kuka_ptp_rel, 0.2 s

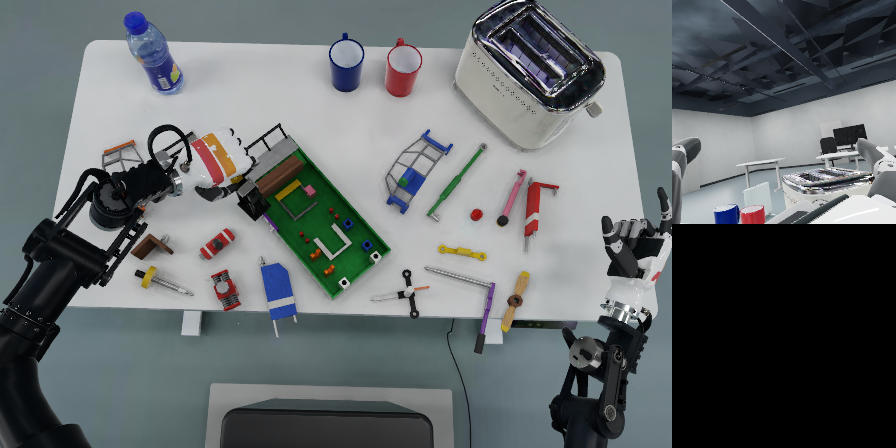R joints 1 -13 102 78 -39 -4 12, 463 -467 256, 78 35 52, 48 -86 -15, 105, tips -6 68 201, -8 195 210, -16 119 145, -37 123 145, -55 128 144. L joints -66 37 -23 -66 121 -12 -26, 514 176 171, 6 -7 -100, 69 -72 9, 21, tips -16 123 184, -11 173 184, 1 134 131, 21 141 129, 39 150 128. Camera 182 -12 1023, 29 1 -96, 4 -100 0

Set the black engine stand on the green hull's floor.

R: GRIP(104.4)
L: PTP_REL {A1 -1.15, A2 -3.62, A3 0.44, A4 -0.14, A5 0.24, A6 -1.53, A7 2.38}
L: GRIP(0.0)
